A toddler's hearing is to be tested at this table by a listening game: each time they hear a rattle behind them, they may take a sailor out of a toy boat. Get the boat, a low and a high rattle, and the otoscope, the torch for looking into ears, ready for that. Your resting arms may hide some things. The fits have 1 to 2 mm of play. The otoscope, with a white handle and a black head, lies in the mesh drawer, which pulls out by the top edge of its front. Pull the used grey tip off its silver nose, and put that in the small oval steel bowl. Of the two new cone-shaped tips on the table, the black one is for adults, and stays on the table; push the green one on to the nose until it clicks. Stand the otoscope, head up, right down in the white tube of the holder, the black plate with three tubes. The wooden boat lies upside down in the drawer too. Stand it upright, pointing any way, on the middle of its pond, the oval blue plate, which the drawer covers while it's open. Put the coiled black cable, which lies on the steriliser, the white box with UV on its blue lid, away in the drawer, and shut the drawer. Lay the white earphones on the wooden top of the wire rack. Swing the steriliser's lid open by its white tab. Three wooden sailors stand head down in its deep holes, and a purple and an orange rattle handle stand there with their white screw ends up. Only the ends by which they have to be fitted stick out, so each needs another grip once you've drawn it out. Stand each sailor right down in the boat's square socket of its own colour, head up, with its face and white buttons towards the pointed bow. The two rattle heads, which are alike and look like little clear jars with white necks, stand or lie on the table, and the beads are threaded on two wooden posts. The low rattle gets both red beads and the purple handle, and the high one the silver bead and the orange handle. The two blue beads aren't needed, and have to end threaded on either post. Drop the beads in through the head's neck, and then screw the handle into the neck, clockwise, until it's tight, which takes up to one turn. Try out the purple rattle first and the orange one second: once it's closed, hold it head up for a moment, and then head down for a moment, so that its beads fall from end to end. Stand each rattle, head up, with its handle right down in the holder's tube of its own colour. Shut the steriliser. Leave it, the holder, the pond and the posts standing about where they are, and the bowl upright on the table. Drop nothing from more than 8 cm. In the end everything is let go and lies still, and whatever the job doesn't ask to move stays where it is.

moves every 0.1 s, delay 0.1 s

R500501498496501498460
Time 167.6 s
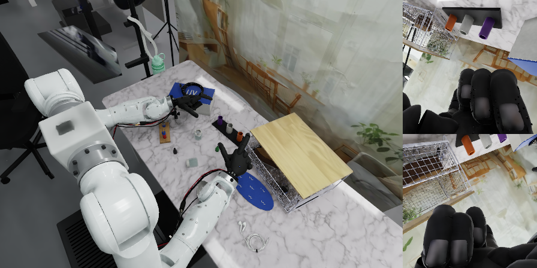C553 R534691377480513597406527477092e467675258 L500699438576545453560480578091e372675398

R500502496492502496460
R499502494488503494477
R499502492485504493493
R498501492485504493500
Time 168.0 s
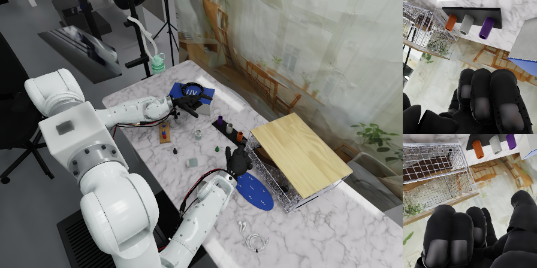C553 R535692375487531594408531477043e468673255 L500699438576545453560480578091e372675398

R498501493485504493500
R500503495485504493500
R501504496485504493500
R503504497484504492500
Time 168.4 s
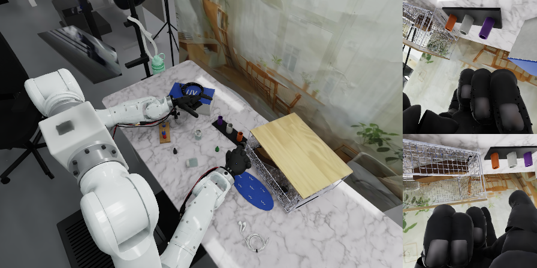C553 R536694372498553585410535476043e470672253 L500699438576545453560480578091e372675398

R505503499485504492500
R506504501485504493500
R507505502485504493500
R509506504485504492500
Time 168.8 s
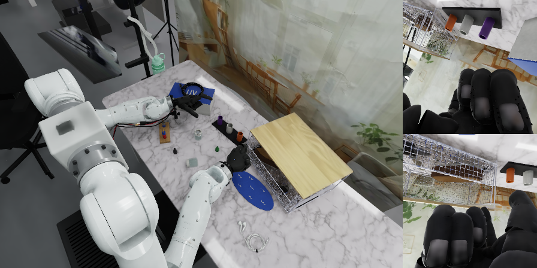C553 R539697371510571570412540473043e475672255 L500699438576545453560480578091e372675398

R511508505485504492500
R513510507484504493500
R514511508484504493500
R516511509485504492500
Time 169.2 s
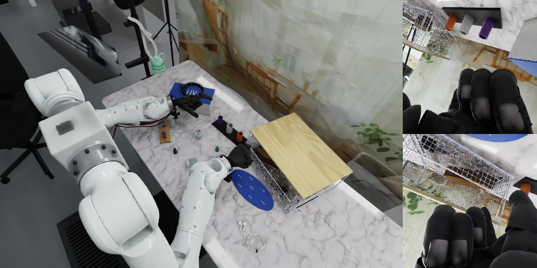C553 R544702372524583550415543469043e481673262 L500699438576545453560480578091e372675398

R516512509486504493500
R510508507491502496500
R508506506493502497500
R509507505492502496500
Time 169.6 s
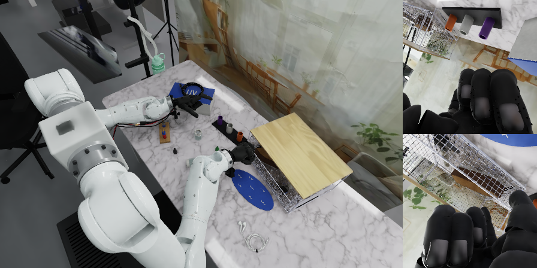C553 R549706374533588535417544466043e485674271 L500699438576545453560480578091e372675398

R508507506493502496500
R507505505494502497500
R504503504496501499500
R504502504497501498500
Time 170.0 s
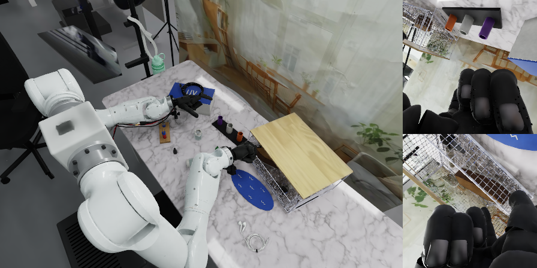C553 R552708376537589527418545464043e486674276 L500699438576545453560480578091e372675398

R505503503496501497500
R505504503495501498500
R506504503495501498500
R504502503497501499500
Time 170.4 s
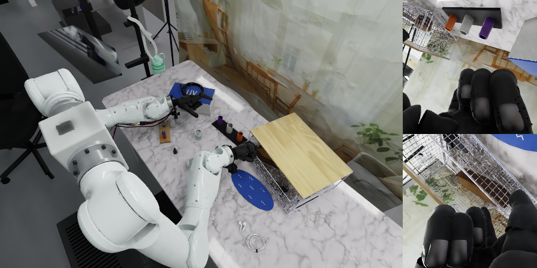C553 R554710377541589520419545462043e487674279 L500699438576545453560480578091e372675398

R501501502
hold
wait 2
R504506503
R508512504
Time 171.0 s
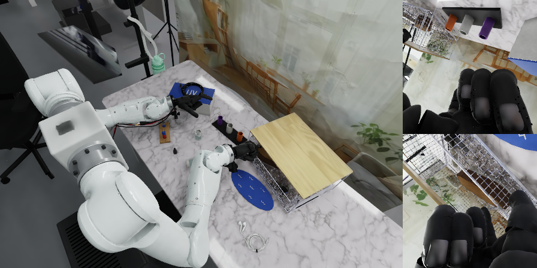C553 R555710377541589519419545462043e487674281 L500699438576545453560480578091e372675398

R506510502
R506507502
R507506503
R507506502501500500500
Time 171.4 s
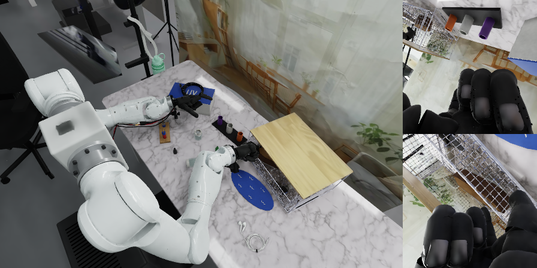C553 R558714379541589519419545462043e487674283 L500699438576545453560480578091e372675398

R504504501
R504504501
R505504502
R506504501
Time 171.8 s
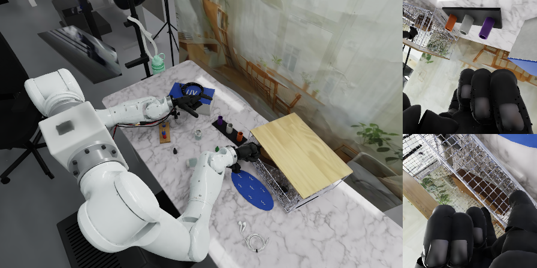C553 R559716380541589520420545462043e488674284 L500699438576545453560480578091e372675398

R506505501
R504503501
hold
hold
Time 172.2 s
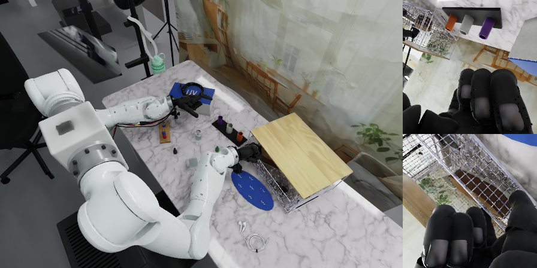C553 R560718380541589519419545462043e488674286 L500699438576545453560480578091e372675398

hold
hold
R500500500500500500460
R500500500500500500460
R500500500500500500492
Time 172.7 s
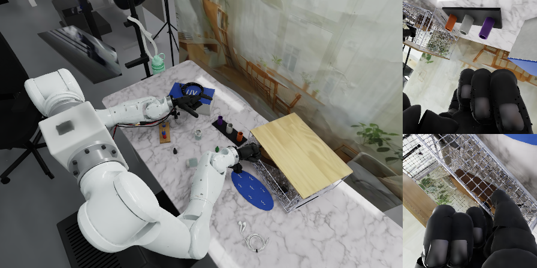C553 R561717380541589520419545462008e488674286 L500699438576545453560480578091e372675398

hold
hold
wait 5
R488500494
R476501489
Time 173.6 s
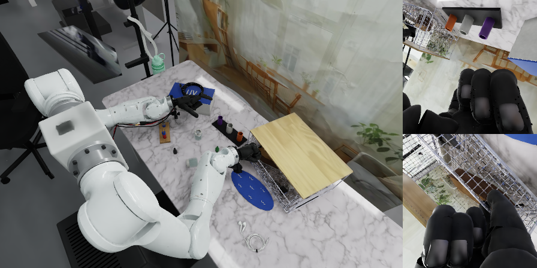C553 R560717380541589520419545462004e487674285 L500699438576545453560480578091e372675398

R469501486
R467501485
R471501487
R471501487
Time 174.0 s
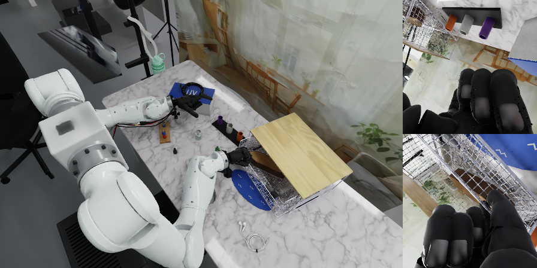C553 R547718374541589520419545462004e482676277 L500699438576545453560480578091e372675398

R468501486
R471501488
R473501488
R474501488
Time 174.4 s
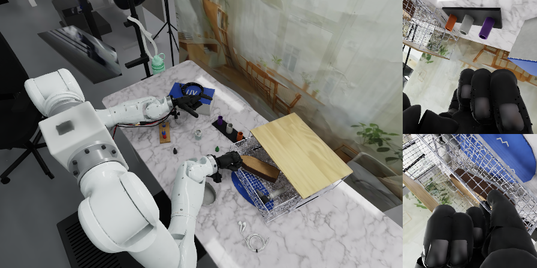C553 R537718369541589520419545462004e478677272 L500699438576545453560480578091e372675398

R476501490
R480501492
R488501495
R490501496
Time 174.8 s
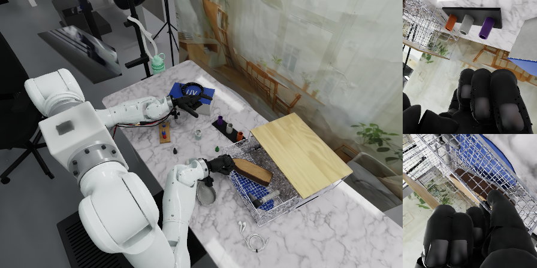C553 R529718365541589520419546462004e474677267 L500699438576545453560480578091e372675398

R490501496
R490501496
R491501496
R491501496
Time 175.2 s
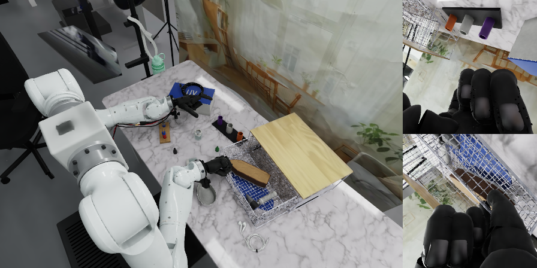C553 R526718364541589520419546462004e472677266 L500699438576545453560480578091e372675398

R491501496e489501496
R491501497e488501497
R493501497
R496501499
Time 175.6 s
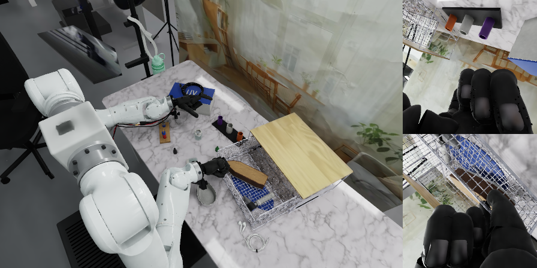C553 R523718362541589520420546462004e469677264 L500699438576545453560480578091e372675398

R498501499
R498501500
R498501500
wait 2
R499501500500500500540
R499500500500500500540
R499500500500500500520
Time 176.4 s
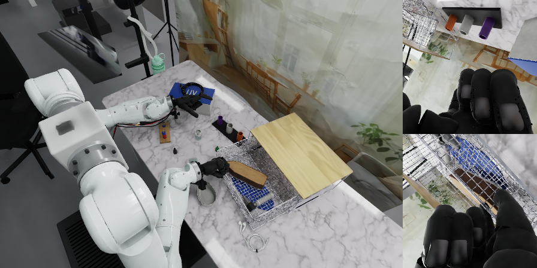C553 R523718362541589520419546462026e469677264 L500699438576545453560480578091e372675398

hold
hold
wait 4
R500487500
R500473500
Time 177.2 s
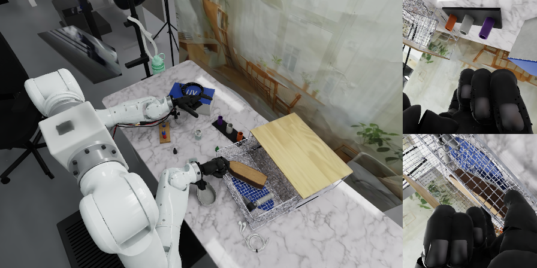C553 R522717362541589519419545462036e470676263 L500699438576545453560480578091e372675398

R504471496498494500500
R507477490497488501500
R510485485495485501500
R511490484495483501500
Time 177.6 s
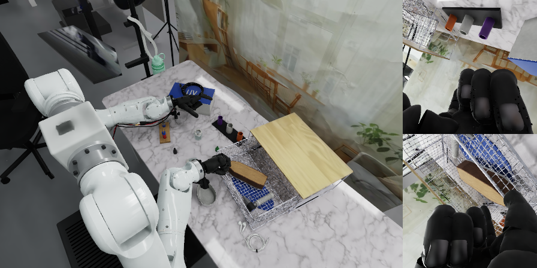C553 R524708359536591521425541449036e476670254 L500699438576545453560480578091e372675398

R512492483494482501500
R512493482494482500500
R512493483494482500500
R512494483494482501500
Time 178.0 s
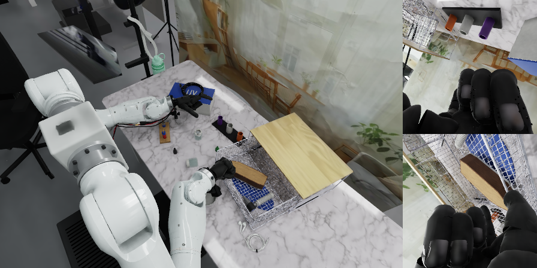C553 R527706353527594522441535427036e488656242 L500699438576545453560480578091e372675398

R514493484494482501500
R516495483494482500500
R517496484494483500500
R518498483493483501500
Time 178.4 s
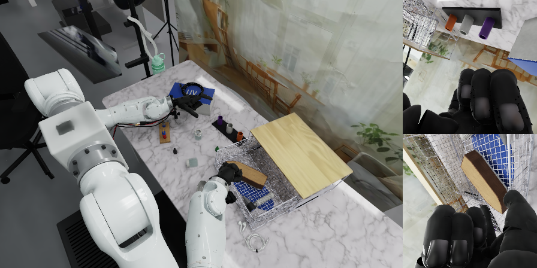C553 R532705347519596521462527411036e497640234 L500699438576545453560480578091e372675398

R520498485494483501500
R523497486494483500500
R524499487494483500500
R525499487494483501500
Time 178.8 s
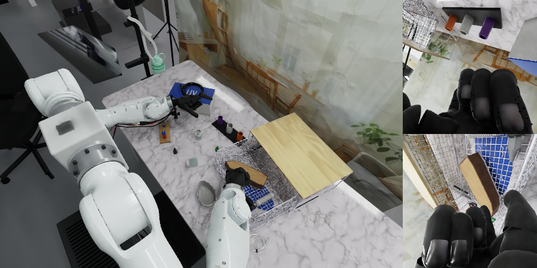C553 R537705342511598517488518402036e502631233 L500699438576545453560480578091e372675398

R527500488494483501500
R528500489495484500500
R527501490495484501500
R527502490495484502500
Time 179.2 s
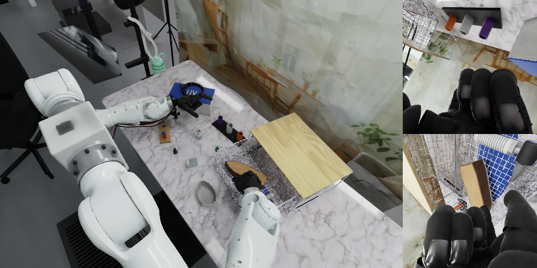C553 R546707337505599510515509401036e505633238 L500699438576545453560480578091e372675398

R529501492495484502500
R529501492495484501500
R525506494496486501500
R520511495497490501500
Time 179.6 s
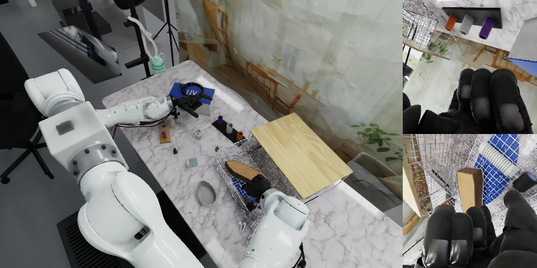C553 R555709333502600503539502408036e511638247 L500699438576545453560480578091e372675398

R515511497498492502500
R510510498499496501500
R507509500
R503508499499499500500
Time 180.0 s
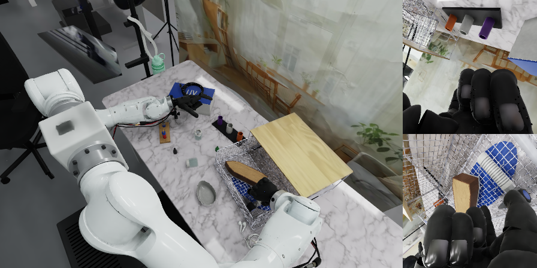C553 R559713333500600501545500411036e514640254 L500699438576545453560480578091e372675398

R502506500
R503505501
R502506500
R502506499
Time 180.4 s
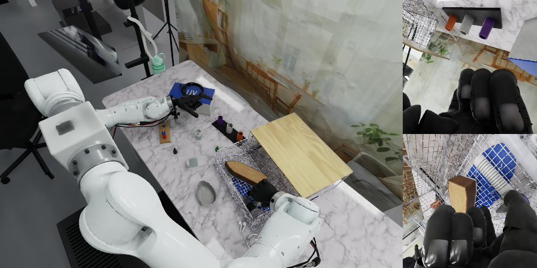C553 R559717332500600500546500411036e514642256 L500699438576545453560480578091e372675398

R502505500
R501502500
hold
hold
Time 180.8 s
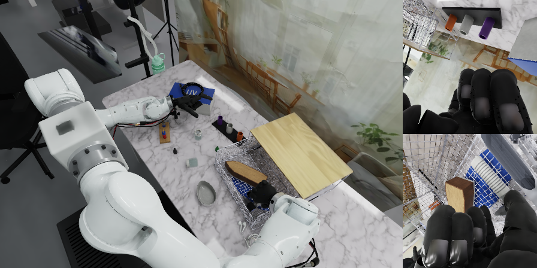C553 R560718332500600500546500411036e514642257 L500699438576545453560480578091e372675398

R501498500
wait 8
R501503500
R501506499
R500509499
R499510498
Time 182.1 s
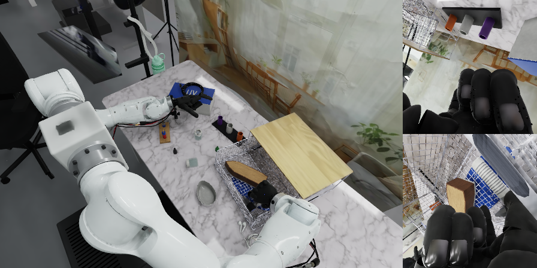C553 R560719332500600500546500411036e515643257 L500699438576545453560480578091e372675398

R499510498
R500510497
R499510498
R499510498
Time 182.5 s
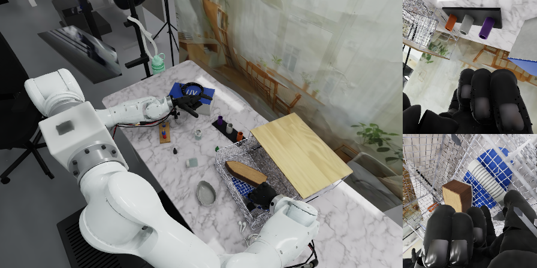C553 R560722332500600500546500411036e515644258 L500699438576545453560480578091e372675398

R500509497
R500500500500500500500
R500500500
hold
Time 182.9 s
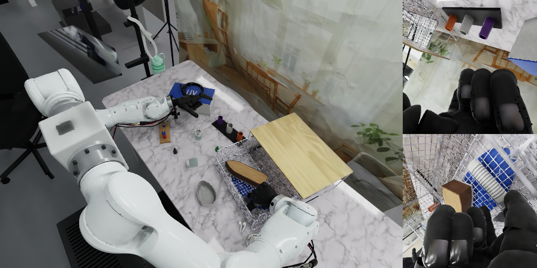C553 R560722333500600501546501411036e515644259 L500699438576545453560480578091e372675398

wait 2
R499504499
R499507499
R499508499
R500500500
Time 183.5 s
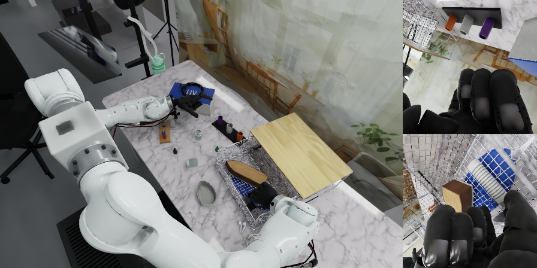C553 R561723333500600502546502411036e515644259 L500699438576545453560480578091e372675398

R500500500500500500500
hold
hold
hold
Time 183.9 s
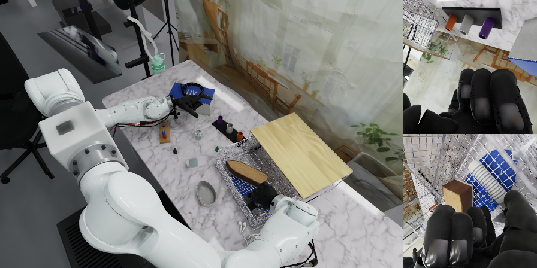C553 R561723333501600502546501411036e515644260 L500699438576545453560480578091e372675398

hold
R499501500500500500462 L497497499496498499460
R499501500500500500462 L494495498492497498460
R500501500500500500495 L490494495487495497483
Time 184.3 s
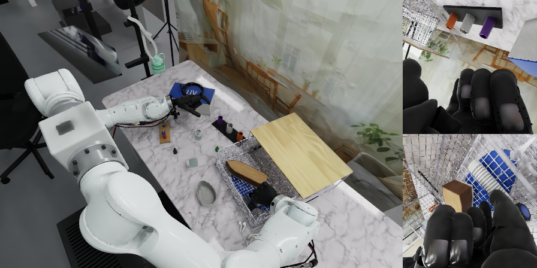C553 R561723333501600502546501411000e515644260 L499698438578541453558483580049e371675396

L488492494484494496500
L487491493483494495500
L486491494483493495500
R500486500 L486491494483493496500
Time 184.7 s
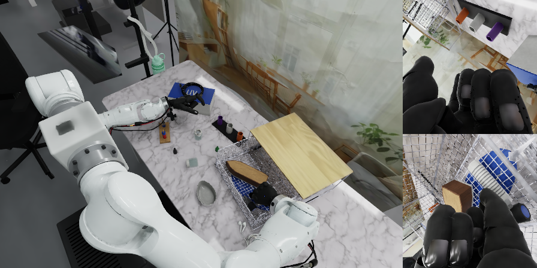C553 R561723333501600502546502411000e515644259 L494694436585523453549500587049e367676389

R500471500 L486491494483494496500
R500463503502501500500 L488491494485494496500
R499462506503502500500 L489492495486494496500
R498471505502502500500 L491494495489496497500
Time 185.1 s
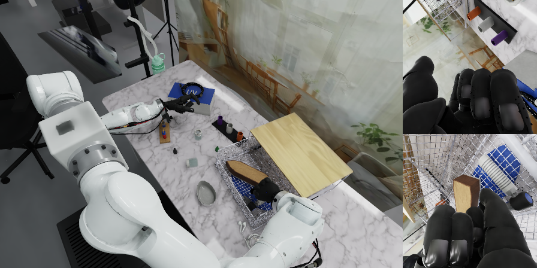C553 R561712334499600503545503411000e514641255 L490690434589509456542515589049e364676381

R494474510506505500500 L491494496489496497500
R490474517509508501500 L490493496487495497500
R489479514507506501500 L492494496489496497500
R488482517509507502500 L491493495488496497500
